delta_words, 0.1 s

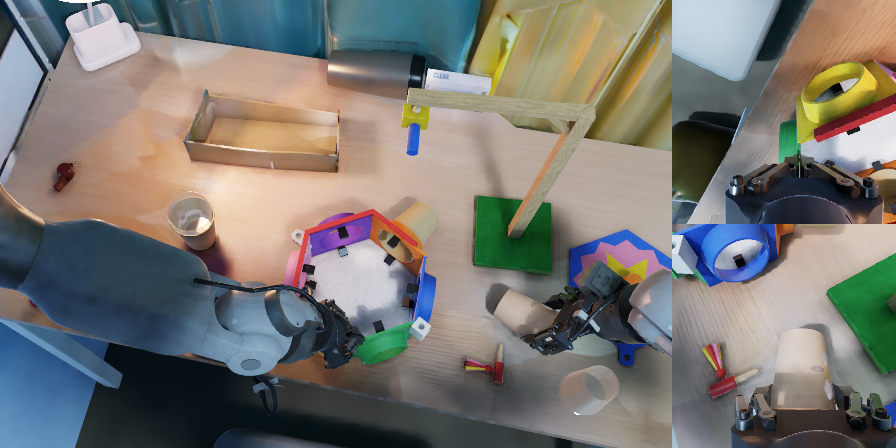R 318 1054 300, -28 94 20, 58 0 81, 67. L 38 990 256, 45 88 15, -32 0 95, 4. Camera 1089, 0 91 41, 100 0 0

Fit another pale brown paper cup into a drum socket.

R right 1 down 1 tipaway 0 close 41 L left 1 down 2 tipaway 0 close 4
